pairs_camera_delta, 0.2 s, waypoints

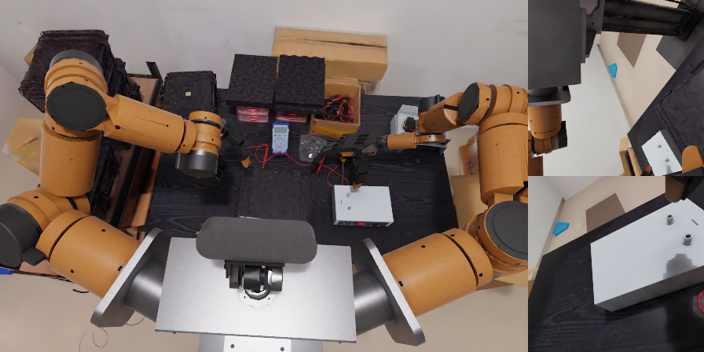R 308 6 1183, 6 95 31, 36 27 -89, 150, tips -93 -47 167, -183 -206 116, -158 -228 112, -36 -90 44, -18 -109 36. L -89 -19 1039, 78 60 18, -57 56 60, 114, tips -97 60 160, -150 177 140, -127 200 138, -37 90 42, -18 109 35. Camera 1194, -1 -42 -91

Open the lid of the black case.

R: position x=-14 y=+1 z=+4 rotation rx=-6.0 ry=-0.6 rz=+0.8 thumb thumb_x=-1 thumb_y=+0 thumb_z=+0 index index_x=+0 index_y=+0 index_z=+0 middle middle_x=+0 middle_y=+1 middle_z=+0 ring ring_x=+0 ring_y=+0 ring_z=-1 little little_x=+0 little_y=+0 little_z=+0 | L: position x=+0 y=+0 z=+0 grip=-1 thumb thumb_x=+0 thumb_y=+0 thumb_z=+0 index index_x=+0 index_y=+0 index_z=+0 middle middle_x=+0 middle_y=+0 middle_z=+0 ring ring_x=+0 ring_y=+0 ring_z=+0 little little_x=+0 little_y=+0 little_z=+0
